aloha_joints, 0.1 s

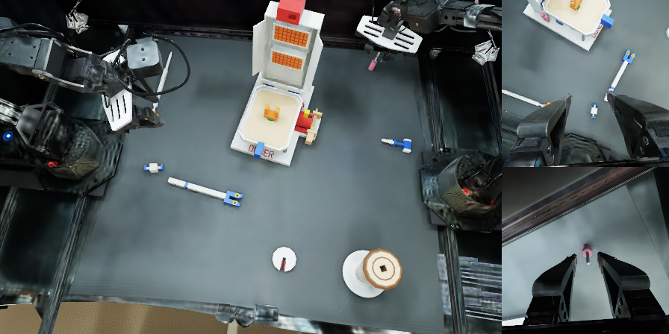R joints -55 13 20 -16 50 68, 350 -268 52, 24 -10 -97, -38 -92 0, 27. L joints -3 -43 44 15 59 -28, 33 230 213, 18 -51 -84, -94 -34 0, 45. Camera -305 21 802, 38 2 -93, 9 -100 1
[-0.057, -0.751, 0.767, 0.255, 1.035, -0.497, 0.68, -0.966, 0.223, 0.351, -0.281, 0.871, 1.193, 0.41]

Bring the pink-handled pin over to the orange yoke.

[-0.057, -0.751, 0.767, 0.255, 1.035, -0.497, 0.69, -0.966, 0.224, 0.351, -0.281, 0.871, 1.193, 0.37]
